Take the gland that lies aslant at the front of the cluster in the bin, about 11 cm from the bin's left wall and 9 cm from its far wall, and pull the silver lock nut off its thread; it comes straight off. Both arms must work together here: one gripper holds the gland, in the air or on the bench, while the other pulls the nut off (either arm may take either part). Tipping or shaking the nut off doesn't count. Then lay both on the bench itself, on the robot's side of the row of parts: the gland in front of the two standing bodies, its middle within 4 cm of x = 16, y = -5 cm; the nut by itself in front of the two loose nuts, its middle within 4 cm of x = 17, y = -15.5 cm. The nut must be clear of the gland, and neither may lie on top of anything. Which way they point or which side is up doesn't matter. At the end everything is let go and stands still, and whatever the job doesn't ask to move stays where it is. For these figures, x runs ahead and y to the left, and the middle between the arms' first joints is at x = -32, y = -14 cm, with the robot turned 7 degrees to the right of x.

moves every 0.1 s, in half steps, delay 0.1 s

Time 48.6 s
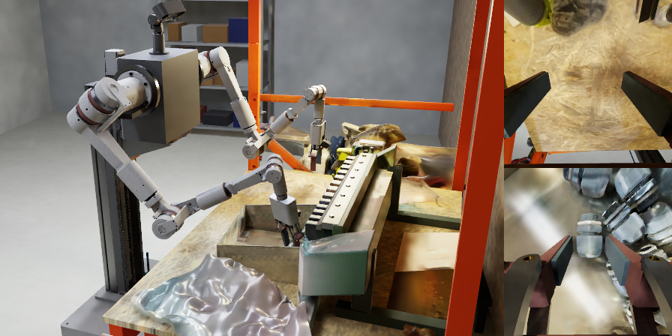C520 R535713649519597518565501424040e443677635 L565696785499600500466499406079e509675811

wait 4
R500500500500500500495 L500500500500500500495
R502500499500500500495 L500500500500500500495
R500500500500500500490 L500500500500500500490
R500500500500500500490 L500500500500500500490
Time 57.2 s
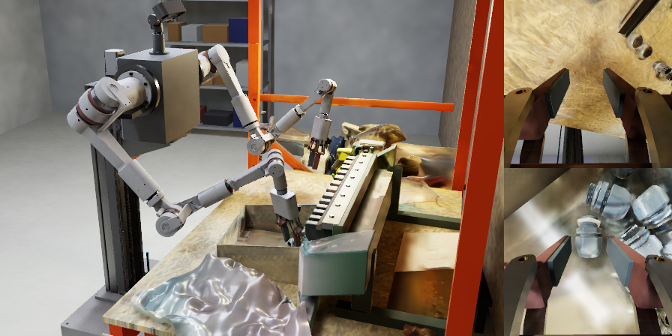C520 R535713658520597517564500423043e444677636 L560689774480596482528488405041e511668788

R500506500
R500504500
hold
hold
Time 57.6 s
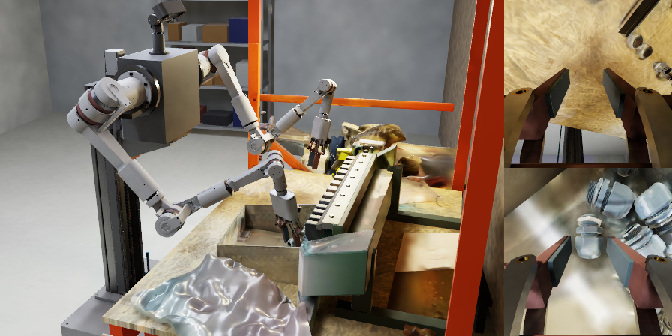C520 R535713658520597517564501423043e444677636 L560689774480596482528488405041e511668788

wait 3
R500500500500500500494
R500502500500500500494
R499502498500500500487
R500500500500500500487
R500500500500500500487
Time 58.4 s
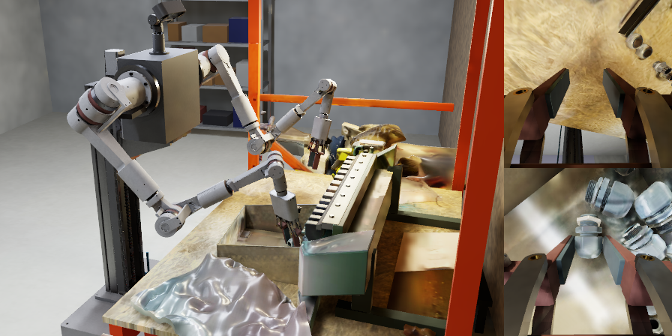C520 R535714658520597517564500423033e444677636 L560689774480596482528488405041e511668788

R500500500500500500487
R500500500500500500494
R500500500500500500494
R501488504505496496494 L498496494501492502500
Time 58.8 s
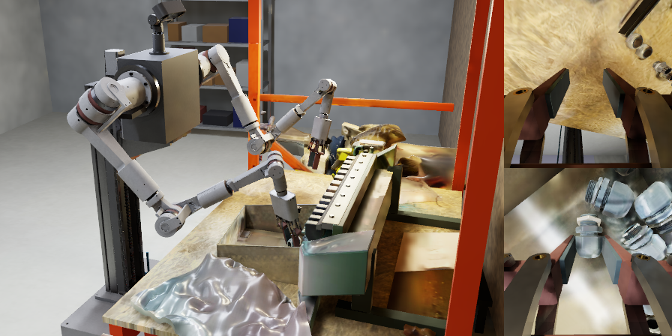C520 R535714658520597517564500423031e443677636 L560689774480596482528488405041e511668787

R500476506510490492504 L496492489499484504500
R500474506512490492500 L495492487498482505500
R502474506512492492500 L495492487498482505500
R502474506512490492500 L495492487499482504500
